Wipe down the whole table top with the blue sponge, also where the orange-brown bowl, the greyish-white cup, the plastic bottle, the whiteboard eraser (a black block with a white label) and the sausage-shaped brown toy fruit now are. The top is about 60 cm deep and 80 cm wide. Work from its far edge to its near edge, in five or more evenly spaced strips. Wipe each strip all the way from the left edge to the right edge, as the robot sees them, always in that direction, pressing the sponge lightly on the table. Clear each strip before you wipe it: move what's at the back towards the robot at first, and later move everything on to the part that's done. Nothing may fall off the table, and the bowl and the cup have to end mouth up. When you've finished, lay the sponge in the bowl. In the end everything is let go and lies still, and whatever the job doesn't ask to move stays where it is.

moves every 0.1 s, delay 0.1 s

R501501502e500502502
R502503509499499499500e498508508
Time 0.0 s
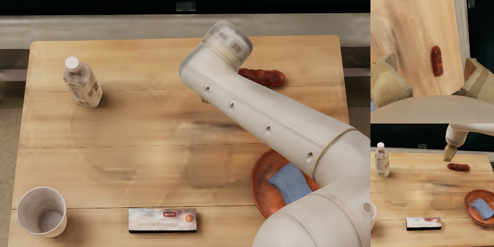C567 R522779398507590543478543412143e549676289

R506508517498499497500e496516517
R509513524496499496500e494525525
R511519529495498494500e492533531
R514524531494499494500e491539534
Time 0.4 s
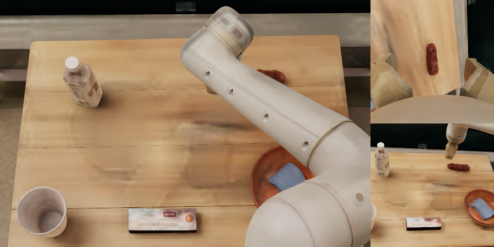C567 R526782407511592539483540410143e548684297

R518529530493499494500e490545535
R522533528491498493500e489550535
R525536523490498493500e489553533
R526538518490499494500e489554529
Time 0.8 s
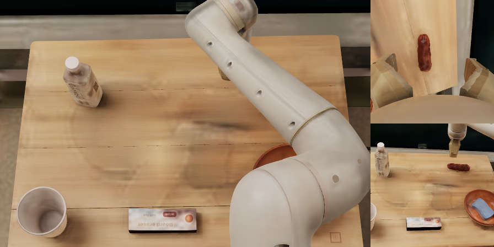C567 R534791417518594530489532406143e545699308

R527537512491499495500e491552525
R526536507491499495500e492550520
R523532503491499496500e492546516
R518528500493499497500e492539513
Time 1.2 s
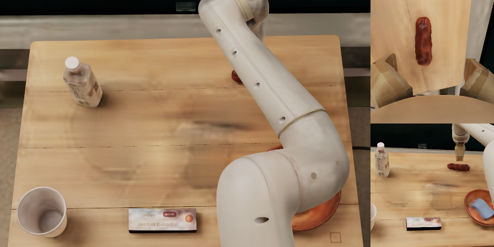C567 R547804422526595516493519402143e542720318

R514521498495500498500e495529508
R508513498496500499500e496518505
R502506500e497508503
R499502501
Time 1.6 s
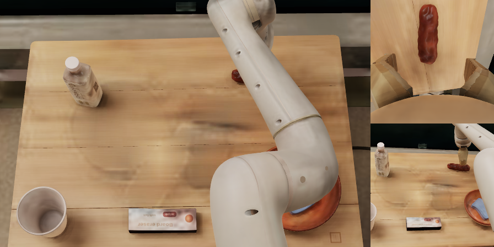C567 R551810421527596511493513401143e540729320

R498501500
hold
hold
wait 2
R499509500500500500460
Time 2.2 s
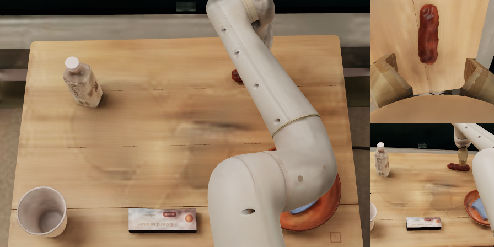C567 R551810421528595511493513401143e539730321

R499518500500500500460
R500536499500500500460
R500547499500500500471
R501543497499500500483
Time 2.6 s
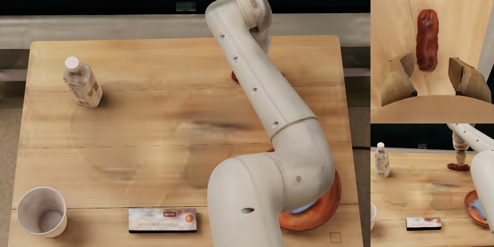C567 R550818422527595512494515401094e539733321

R502532497499500499494
R501519499
R500513500
R501506500500500500460
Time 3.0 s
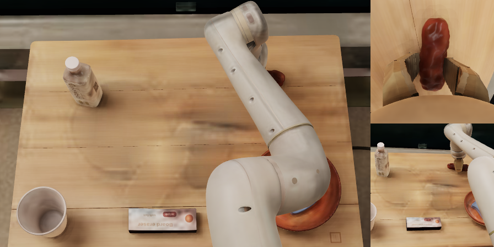C567 R550830421528595511494514401083e539739322

R501503500500500500460
R501500500500500500460
R501500500500500500460
R501500500500500500461
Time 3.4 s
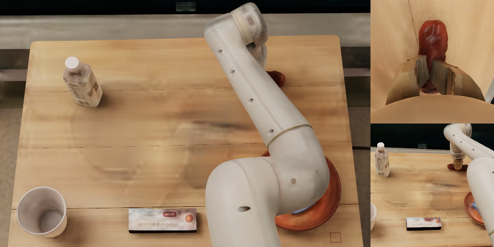C567 R550831421528595512494514401040e539740322

R501500500500500500462
R501495500500500500462e498492501
R501491500e498489500
R501480500
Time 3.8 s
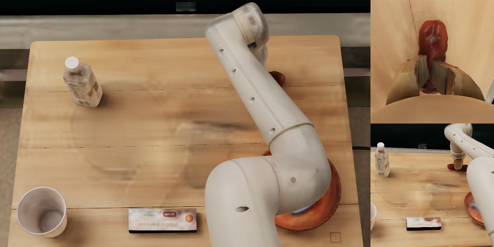C567 R550830421527596511494514401039e539738322

R499472501
R499474501
R500482501
R501491500
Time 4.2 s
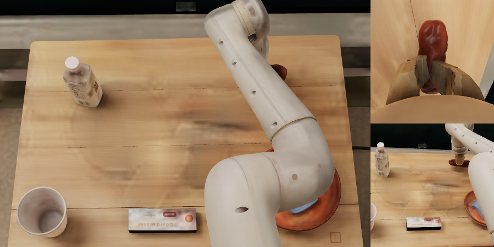C567 R550821421528595512494514401039e539733322

R501496500
R501498500
R501498500
R501498500
R501498500
hold
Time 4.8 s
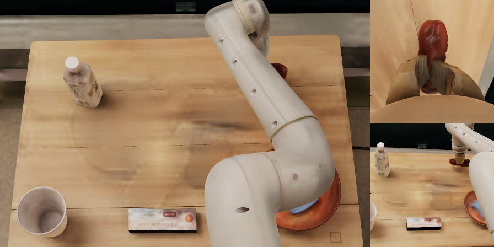C567 R550820421528595512494514401039e539732322

hold
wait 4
R497500492499498500490
R493500485499496500490
R484499469498491500490
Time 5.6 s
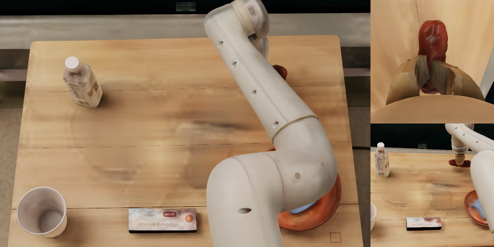C567 R549821418528595511496512401039e541726319

R477498455498487501490
R473495446497485501490
R474493444497484500490
R472495444497484500490
